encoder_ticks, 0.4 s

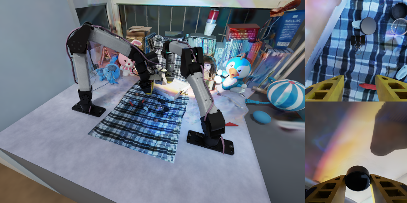R joints 37 147 142 -86 0 -74, 390 -48 52, -1 -2 -100, 94 35 -1, 31. L joints -54 100 70 -42 8 25, 203 20 72, 5 -32 -95, -99 -17 0, 41. Camera -417 -215 532, 73 26 -63, 33 -94 -1
2471,3722,3667,1070,2052,1210,31,1435,3189,2841,1565,2142,2331,41

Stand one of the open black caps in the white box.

2468,3714,3669,1065,2051,1203,20,1417,3217,2864,1597,2149,2311,40
